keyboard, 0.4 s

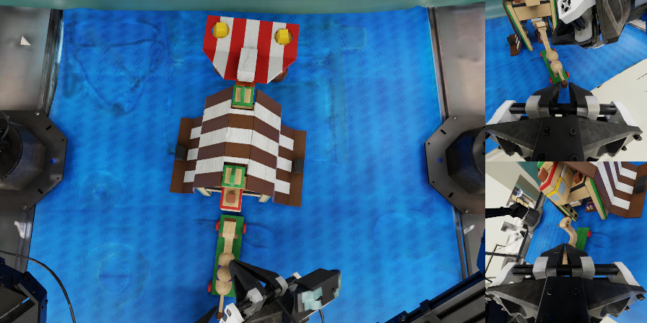R -7 585 -61, -59 47 65, 75 62 23, 0. L -41 638 -150, 44 49 75, 86 0 -51, 14. Camera 678, 0 98 20, 100 0 0

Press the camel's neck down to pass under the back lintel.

R> f1 L> d1 r2 s1 x14
